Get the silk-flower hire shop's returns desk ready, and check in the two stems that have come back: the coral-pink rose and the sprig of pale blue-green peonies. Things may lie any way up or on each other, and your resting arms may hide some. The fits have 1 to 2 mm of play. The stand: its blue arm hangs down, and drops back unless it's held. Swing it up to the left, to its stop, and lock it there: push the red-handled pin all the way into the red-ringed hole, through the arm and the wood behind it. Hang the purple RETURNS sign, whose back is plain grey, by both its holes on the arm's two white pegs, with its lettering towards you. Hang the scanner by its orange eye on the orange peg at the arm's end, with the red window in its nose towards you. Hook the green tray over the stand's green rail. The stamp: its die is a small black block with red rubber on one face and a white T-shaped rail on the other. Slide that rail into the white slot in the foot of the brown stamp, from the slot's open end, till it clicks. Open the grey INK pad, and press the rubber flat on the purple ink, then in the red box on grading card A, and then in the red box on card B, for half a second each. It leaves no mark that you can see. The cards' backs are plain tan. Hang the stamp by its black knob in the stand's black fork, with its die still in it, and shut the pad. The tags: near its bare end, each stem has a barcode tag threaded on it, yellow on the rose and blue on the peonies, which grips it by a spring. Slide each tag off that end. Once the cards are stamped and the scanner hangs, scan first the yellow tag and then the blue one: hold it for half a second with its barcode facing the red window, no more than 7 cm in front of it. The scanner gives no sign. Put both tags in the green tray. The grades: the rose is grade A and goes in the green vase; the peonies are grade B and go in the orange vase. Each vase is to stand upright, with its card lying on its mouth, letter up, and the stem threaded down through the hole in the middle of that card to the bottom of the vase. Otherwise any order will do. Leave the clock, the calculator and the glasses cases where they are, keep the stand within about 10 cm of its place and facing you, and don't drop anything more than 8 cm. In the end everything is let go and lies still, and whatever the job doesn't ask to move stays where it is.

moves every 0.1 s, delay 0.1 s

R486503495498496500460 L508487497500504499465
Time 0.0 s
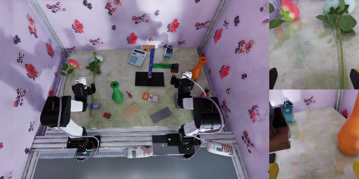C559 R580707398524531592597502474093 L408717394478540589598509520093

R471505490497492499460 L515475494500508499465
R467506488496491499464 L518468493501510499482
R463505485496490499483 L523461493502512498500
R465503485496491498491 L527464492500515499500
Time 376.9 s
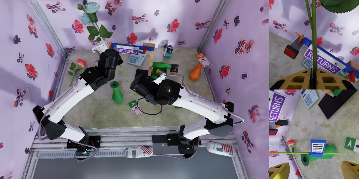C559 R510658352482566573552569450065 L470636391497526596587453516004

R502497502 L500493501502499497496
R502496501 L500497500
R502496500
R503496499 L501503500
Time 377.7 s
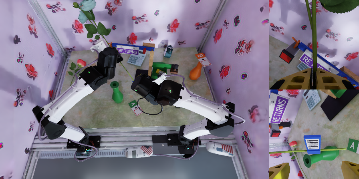C559 R510656353481564574551571452065 L470633392497524597585450515004

L500503499
L500502499
L500502499
L499502499
L499502500
L499502500
L499502500
L499502499
L499502500
L499502500
R500502501
R499503503
R498506507
R496509511
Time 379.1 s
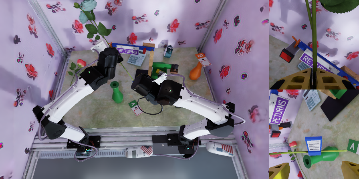C559 R511657354482564575551571451065 L470634392497525597585450516004

R494511514499498501500
R490511515498497502500
R487511515498496503500
R485511514499495503500
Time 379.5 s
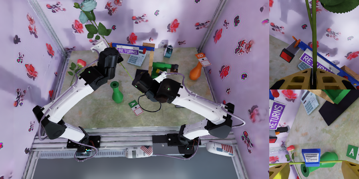C559 R512660359485565575552570450065 L470634392497525597586451516004

R485509510499495503500
R485510509499496503500
R484508508499496503500
R485510509499497503500
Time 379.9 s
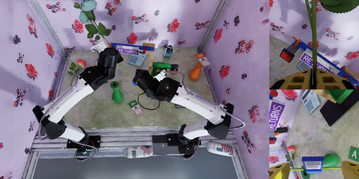C559 R511662362483564575552570451065 L470634392497525597586451516004

R486509507498497502500
R486509507498497502500
R486509507498497502500
R487510507499497502500
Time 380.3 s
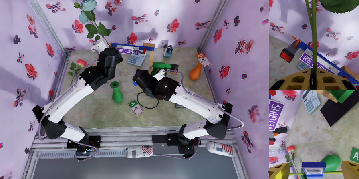C559 R510663364483565574552570451065 L470634392497525597586451516004

R488509505499497502500
R488509505499497502500
R488506504499498503500
R488506504499498503500
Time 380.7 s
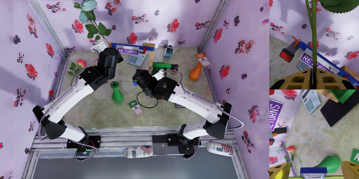C559 R510665365483564575552570452065 L470634392497525597586451515004

R488506503498498502500
R489506502498498502500
R489506502498498502500
R490504501498498502500
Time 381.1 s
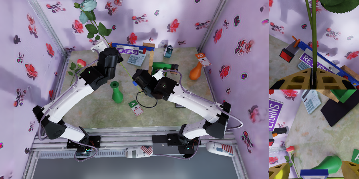C559 R509665366482565574552570451065 L470634392497525597586451515004

R491503501499498502500
R494502501
R497499500
hold
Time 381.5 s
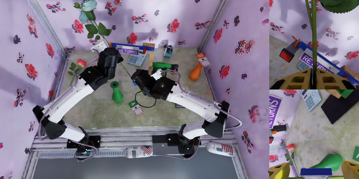C559 R507666366480565573552571452065 L470634392497525597586451515004

hold
hold
hold
R501501500500500500460
R501501500500500500460
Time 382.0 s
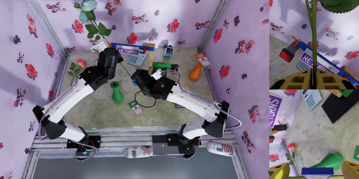C559 R507666366480565573552571452046 L470634392497525597586451515004

R501500500500500500473
R500499500500500500489
R500498500500500500490
R500499500500500500490
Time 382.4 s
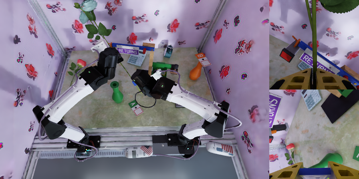C559 R507667366480565573552570452030 L470634392497525597586451516004

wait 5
L499498500
R501500500 L499498500
R501502499499500499490 L498497500501499499496
R501504498 L497496499
R502505498499500498490 L497495499
R502507497498499497490 L496494499502498499496
R502509497497499497490 L495493499502498499496
R502511496497499496490 L494492499502498499496
R503513496497499495490 L493491499503497499496
R503515495496499495490 L493490499503497498496
R504517494496498494490 L492489499503497498496
R505520493496498494490 L491488499503496498496
R507522491496498494490 L490487499504496498496
R508521491496499495490 L490486499504496498496
R509517491497499496490 L492485499504497497496
R509514490498499497490 L493485499504497496496
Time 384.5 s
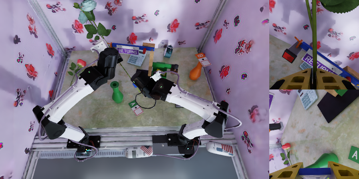C559 R507671365481568571555567450030 L469634392495525597586452517004

R510513490498499497490 L494485499504498496496
R510512490499500497490 L494485499504498496496
R510511491 L494485499504498496496
R511512490 L495485499504498496496
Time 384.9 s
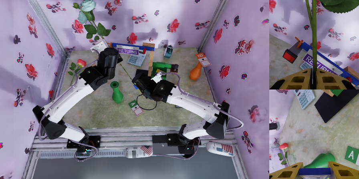C559 R509673364481568571555567450030 L469634392494525597586452518004

R511511491 L495485498504498496496
R510510491 L496486498504499497496
R509509490 L497486498504499497496
R510510490 L497487499503499497496
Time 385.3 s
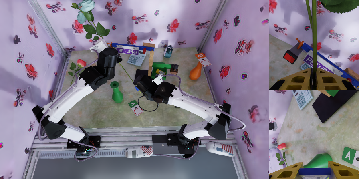C559 R510675363481568571555567450030 L468633392493524597586451518004

R511512490 L499489499503499497496
R511514489498501497490 L499492500502500498496
R511516488498500497490 L500495500
R511517488498500496490 L500496500
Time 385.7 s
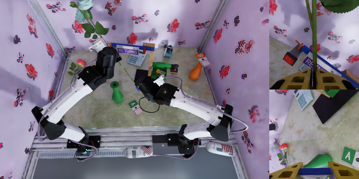C559 R512676362481567572554568451030 L468632391493523597585451518004

R511517487497500496490 L500496500
R511517487497500496490 L500496500
R511518487497500496490 L500497500
R512519486497500496490 L501498501
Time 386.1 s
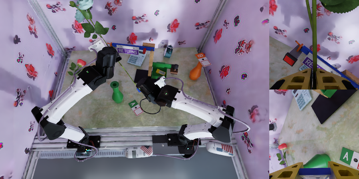C559 R513678361481567572555568451030 L467631391493523597585450518004

R510517487497500497490
R509513487 L505502501
R508512487 L505505501
R508512488 L505505501
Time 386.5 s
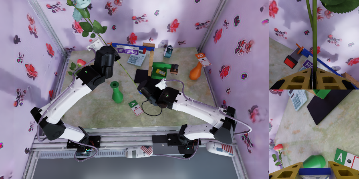C559 R515681359482568571557566450030 L466628391492520598583447517004

R508511489 L504509501498501502496
R508507489 L503514500496501505496
R507505490 L502515500495501506496
R507505490 L502515500495501506496
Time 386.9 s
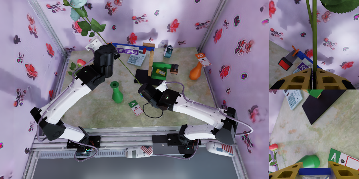C559 R517684357483570570558564450030 L467627392493518598581443516004

R507506491 L502515500496501506496
R506505491 L501514500496501506496
R505503493 L501514500496501506496
R504502493 L501513500496500506496
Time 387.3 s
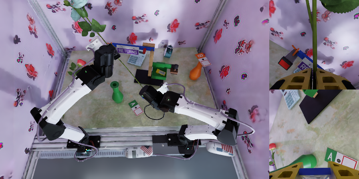C559 R518686356483570569559563450030 L467628391493519598582445516004

R504501495501502502490 L501510501497500504496
R503500495501502502490 L501506501498500503496
R503499496501502502490 L501504501
R503499497501502502490 L502503501
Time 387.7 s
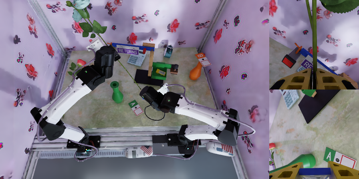C559 R519687355483570569559563450030 L467630391493522597584448518004

R503499497502502502490 L502503502
R503499497502502502490 L502502502
R503499498 L502502502
R503498500 L501501501
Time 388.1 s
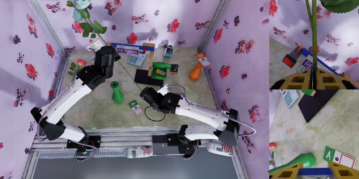C559 R519687354483570569558564449030 L467630391493522597584449518004

R502498501
hold
hold
hold
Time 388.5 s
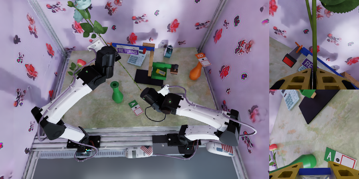C559 R520686354483569570557565449030 L467630392493522597584449518004

hold
L492498495501501501496
L485496491501502503496
L474493482502504505496
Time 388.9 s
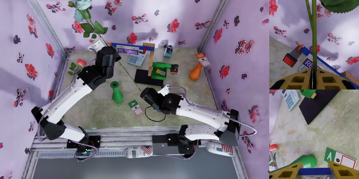C559 R520686354483569571556565449030 L467633391493524597586452518004

L463483474504505504496
L455478470506506504496
R498496502 L455481469506506506496
R497491504 L459490471505508509496
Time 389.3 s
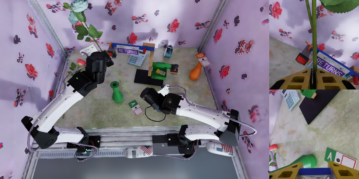C559 R520686354483569571556565450030 L455631383496521598589457513004

R495487506501500500490 L463497473504509511496
R495487506 L476497482503507508496
R492477512503500500490 L477501488504508509496
R490469517504501499490 L474508492504510512496
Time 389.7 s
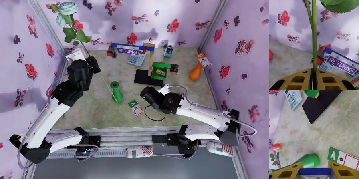C559 R518683355481567572555568451030 L445632377499519598594466508004

R489463520505501498490 L468513494504510513496
R489462522506501497490 L472504493508512512496
R491465523505501495490 L480497493511514512496
R491466524505501494490 L483498494512515512496
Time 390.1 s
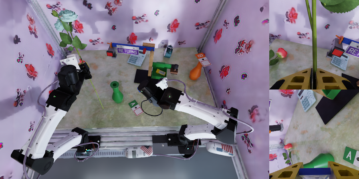C559 R513670361479561576551574455029 L431643376498524597598482506004

R485470526506500493490 L490493495512514510496
R479476527506499492490 L497486495513513508496
R476481528506498491490 L503480495514512506496
R471486530507498492490 L505477495513510504496
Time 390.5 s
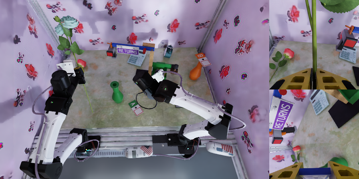C559 R506661367481557580553575460029 L426649375504524597600491498004

R467487531508498493490 L504475496512507502496
R463486533509497494490 L504473497512505500496
R471488527507498496490 L503474497511503499496
R470489527508498497490 L501475497511502499496
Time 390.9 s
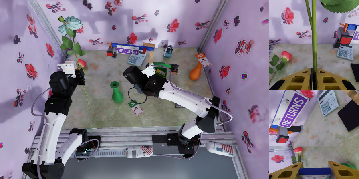C559 R496660375482553583558574466029 L427649375508523597600494493004

R467489528508498496490 L501476497511502499496
R460490533509497496490 L501478497510501499496
R467493527507498496490 L501484498507501499496
R468496526507498496490 L500492500503501499496
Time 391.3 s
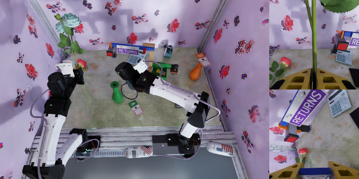C559 R486658381482548586561574471029 L427643374509514599599494491004

R466496528508498496490
R460496532510498496490
R468500526508498496490
R468503527507498496490
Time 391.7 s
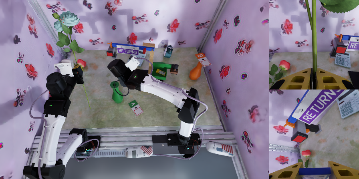C559 R477659388482543588564573477029 L427642374510513599599493491004

R467502529508499496490
R465501531508499497490
R469508530506499497490
R476511528504499497490
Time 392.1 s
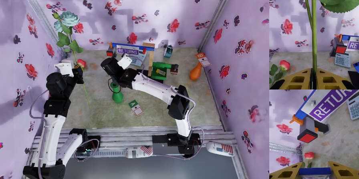C559 R468660394482539590566573482029 L427642374510513599599493490004

R479509526504499498490
R484508525503500499490
R487508524
R489508522
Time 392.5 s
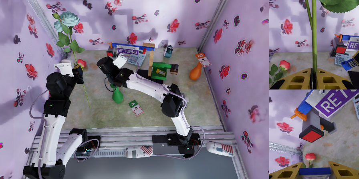C559 R463662399482537591567573484030 L427642374510513599599493490004

R490508519
R490508518
R492508515
R492509516
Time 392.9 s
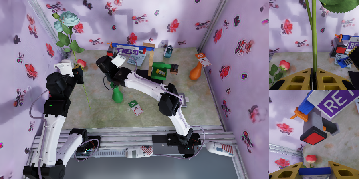C559 R461663401482536592566573484030 L427642374510513599599493491004

R492510516
R491510517
R492510515
R493508513
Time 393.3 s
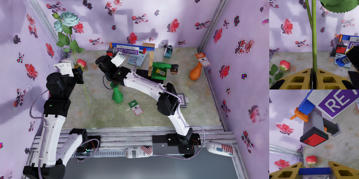C559 R461664403483536592566573484030 L427642374510513599599493491004

R493507511
R493506511
R494508511
R494508511
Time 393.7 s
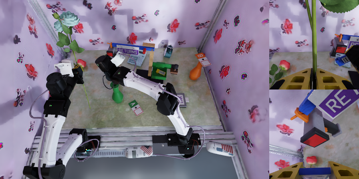C559 R460663403483535592566573484030 L427642374510513599599493491004

R495509509
R495505505
R496500501
R497497499
